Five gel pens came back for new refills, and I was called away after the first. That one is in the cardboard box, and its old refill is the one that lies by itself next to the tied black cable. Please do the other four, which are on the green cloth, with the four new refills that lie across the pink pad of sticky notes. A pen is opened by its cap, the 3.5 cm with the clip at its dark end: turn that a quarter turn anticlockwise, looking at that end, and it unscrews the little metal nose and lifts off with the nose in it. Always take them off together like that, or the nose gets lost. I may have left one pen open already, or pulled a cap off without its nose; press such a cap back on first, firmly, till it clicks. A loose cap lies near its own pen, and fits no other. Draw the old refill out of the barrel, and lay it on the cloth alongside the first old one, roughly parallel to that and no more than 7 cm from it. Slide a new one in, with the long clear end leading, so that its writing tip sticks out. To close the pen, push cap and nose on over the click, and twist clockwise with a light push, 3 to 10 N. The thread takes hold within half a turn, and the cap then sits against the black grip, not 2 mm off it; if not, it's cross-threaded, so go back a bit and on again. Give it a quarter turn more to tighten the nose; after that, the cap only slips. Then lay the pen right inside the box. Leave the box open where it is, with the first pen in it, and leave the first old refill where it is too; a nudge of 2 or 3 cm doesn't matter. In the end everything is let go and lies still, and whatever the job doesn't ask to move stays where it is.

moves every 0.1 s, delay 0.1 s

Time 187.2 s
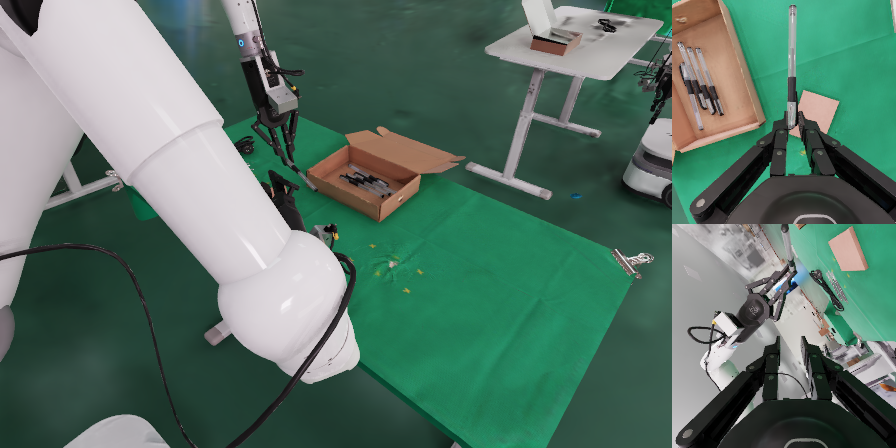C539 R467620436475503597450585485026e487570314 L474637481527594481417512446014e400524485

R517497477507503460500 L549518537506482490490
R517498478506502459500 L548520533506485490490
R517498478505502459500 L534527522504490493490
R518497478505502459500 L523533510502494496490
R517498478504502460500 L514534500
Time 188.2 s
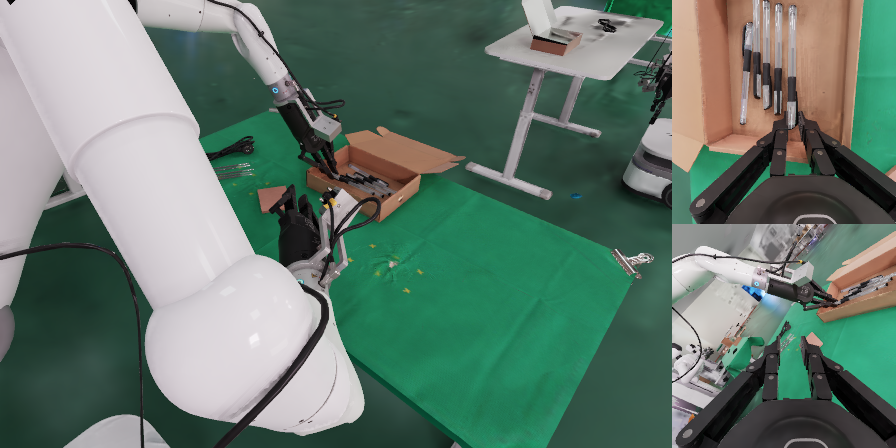C539 R482616418489509599569572502026e482560296 L500659498545590500439531427014e410542474

L502500498
hold
hold
hold
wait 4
L501499501500500500514
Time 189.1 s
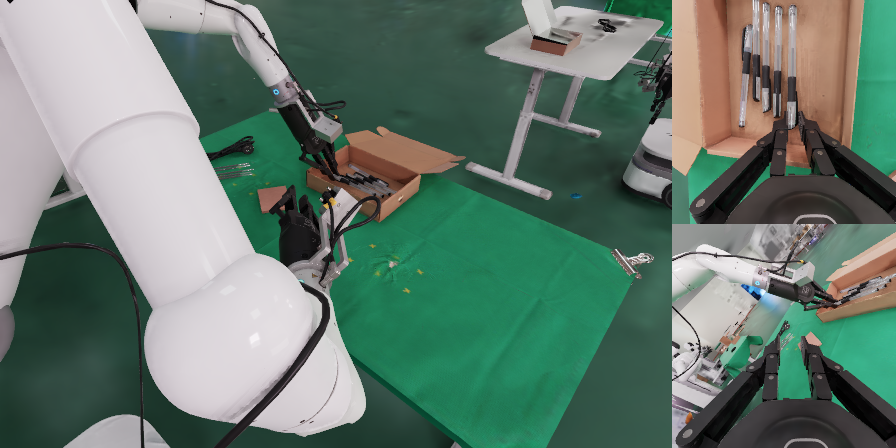C539 R482616418488509599570572502026e482559295 L500659498545589500439531427014e411543474

L503498503500500500509
L502499502500500500507
hold
L497481500
L493461501
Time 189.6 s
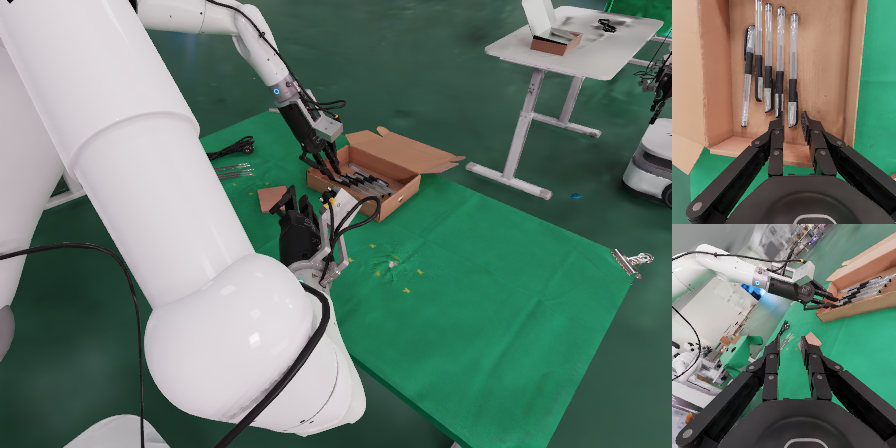C539 R482616418488509599570572502026e482559295 L500658497545589500439530427022e410541475

L489447506501502501500
L484446510
L474446499497502503500
L464447491494504506500
L461448487492503507538
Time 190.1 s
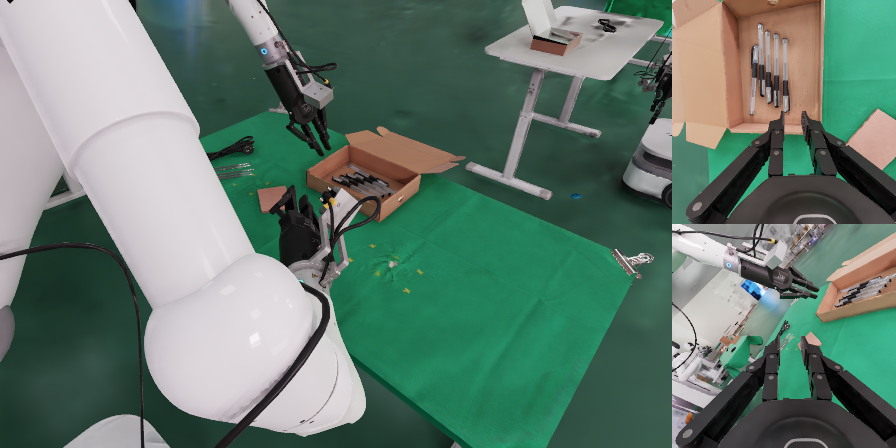C539 R482616418488509599570572502026e482559295 L491635494540591494435524428022e401526484

L462449482492504506538
L471462487494503504527
L481474493496501503509
L491487496
L499494499e497500501
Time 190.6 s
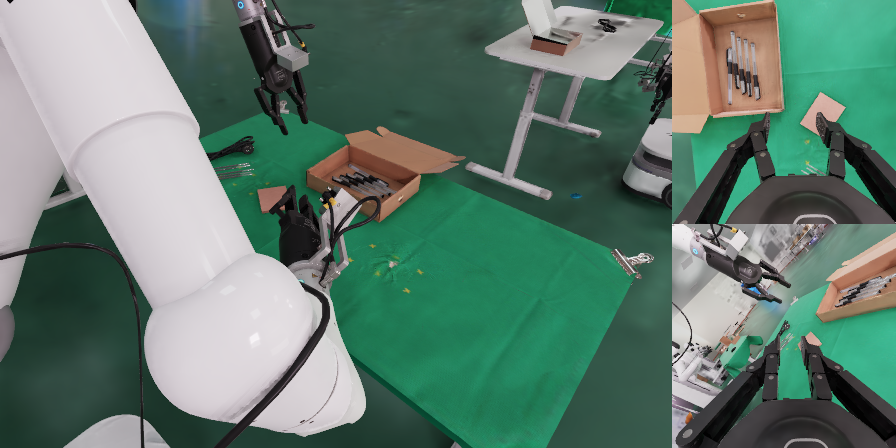C539 R482616418488509599570572502026e482559295 L476618487531593482430510429060e397514486

L501498500
hold
hold
hold
hold
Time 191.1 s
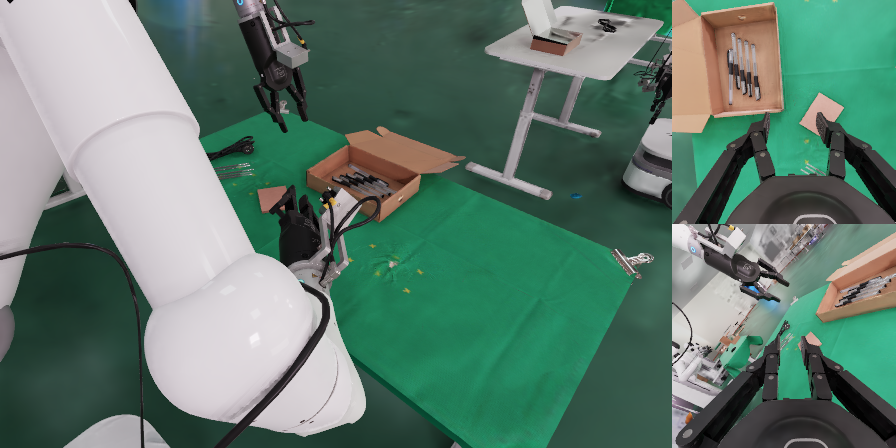C539 R482616418488509599570572502026e482559295 L476616487532593482430510429060e397514486

hold
hold
hold
hold
hold
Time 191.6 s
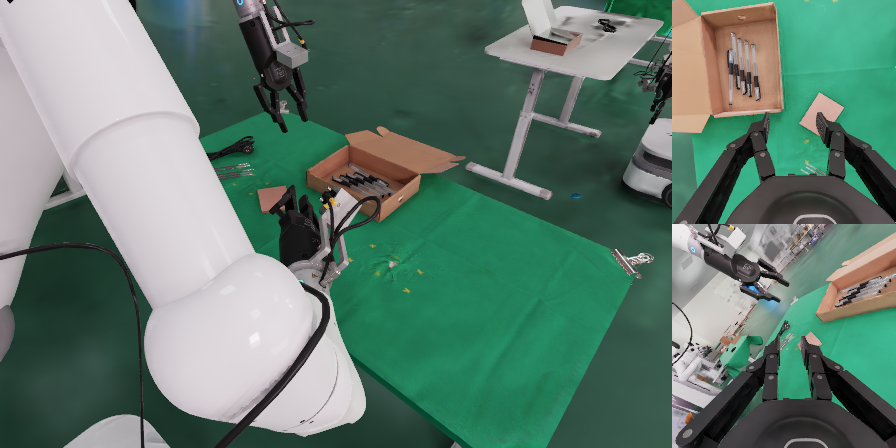C539 R482616418488509599570572502026e482559295 L476616487532593482430510429060e397514486

hold
hold
hold
hold
hold
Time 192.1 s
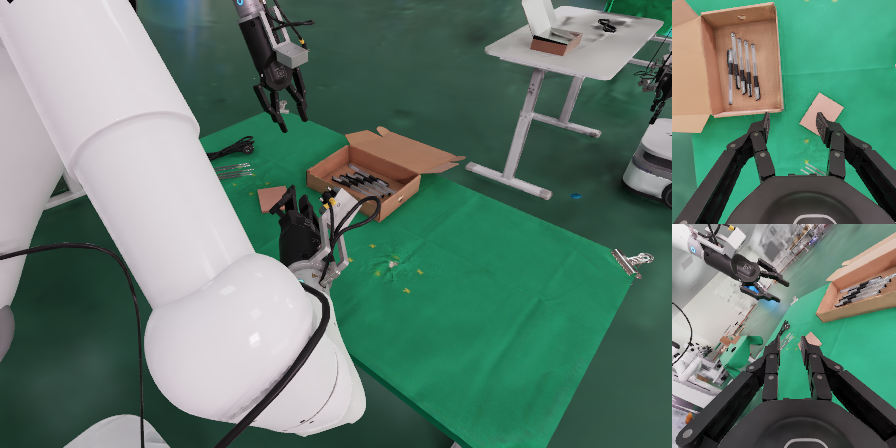C539 R482616418488509599570572502026e482559295 L476616487531593482430510429060e397514486

done
